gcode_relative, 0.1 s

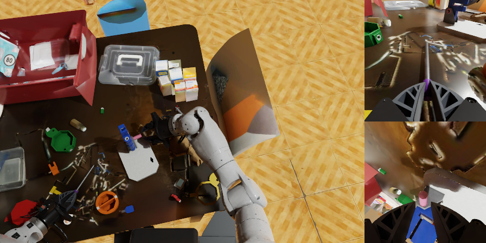R 465 132 84, 1 78 -63, -77 -39 -50, 24. L 240 409 20, 74 -43 -52, -47 -88 6, 15. Camera 69 -40 1194, 38 2 -92, 1 -100 -1

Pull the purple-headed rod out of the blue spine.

T1 G91 G1 X0.0 Y0.0 Z0.0 A0.0 B0.0 C0.0 S23.4
T2 G91 G1 X0.3 Y0.3 Z-1.5 A0.0 B0.0 C0.0 S0.0
